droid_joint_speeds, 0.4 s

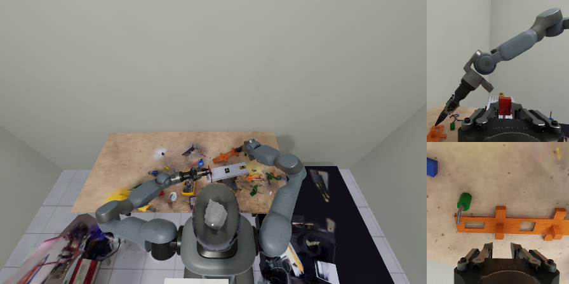R joints 32 61 -97 61 -71 21 2, 739 -158 71, 54 29 -79, -47 88 0, 30. L joints 14 -25 45 -96 -68 -23 44, 443 56 233, 22 -98 0, -98 -22 1, 22. Camera -122 -9 1254, 62 3 -78, 1 -100 -3

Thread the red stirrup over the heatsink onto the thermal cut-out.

[0.00, 0.00, 0.00, 0.00, 0.00, 0.00, 0.00, 0.70, 0.05, -0.04, -0.04, 0.02, 0.04, 0.00, -0.01, 1.00]
